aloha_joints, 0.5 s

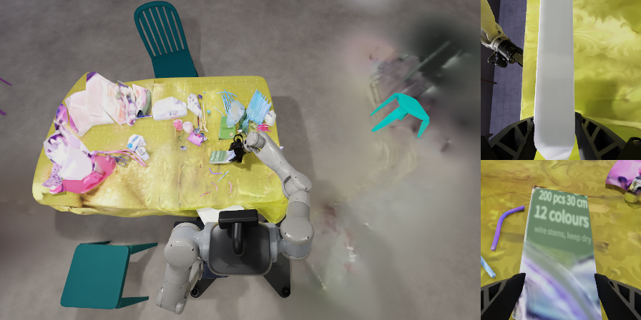R joints -37 -72 33 -60 5 22 64, 494 40 48, 0 64 -77, 100 0 0, 65. L joints -43 72 102 -67 88 -1 74, 112 189 -64, 94 -33 -2, -2 1 -100, 26. Camera -19 -15 1275, 37 0 -93, -5 -100 -2
[-0.742, 1.259, 1.778, -1.161, 1.533, -0.022, 1.288, 0.32, -0.643, -1.263, 0.571, -1.051, 0.093, 0.377, 1.115, 0.79]

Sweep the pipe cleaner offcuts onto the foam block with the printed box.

[-0.747, 1.270, 1.785, -1.177, 1.540, -0.013, 1.267, 0.00, -0.644, -1.288, 0.569, -1.026, 0.088, 0.371, 1.106, 0.29]
